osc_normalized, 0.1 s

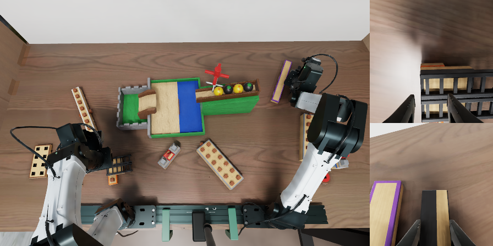R 568 -448 32, 78 -37 -51, -43 -90 0, 23. L 187 334 78, 16 3 -99, 19 -98 0, 29. Camera 60 37 806, 34 2 -94, 0 -100 -2

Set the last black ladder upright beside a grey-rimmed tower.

[-0.009, 0.009, 0.070, 0.033, 0.040, 0.003, 0.77, 0.000, 0.000, 0.000, 0.000, 0.000, 0.000, 0.39]
